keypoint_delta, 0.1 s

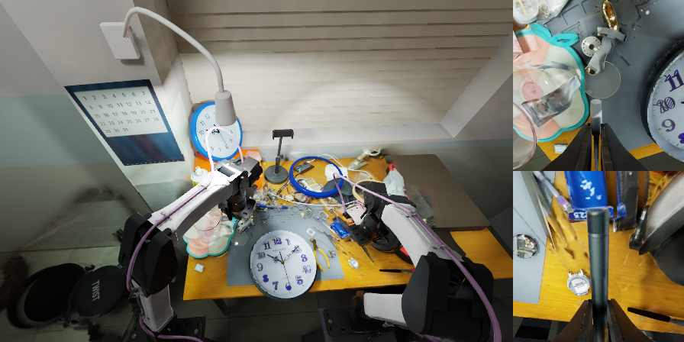R 357 722 304, 9 100 4, 94 -10 33, 9. L -60 661 365, 0 100 10, 92 4 -39, 6. Camera 822, 0 76 65, 100 0 0

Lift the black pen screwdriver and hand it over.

R478484505487498480481503471 L463494502506498502517500503
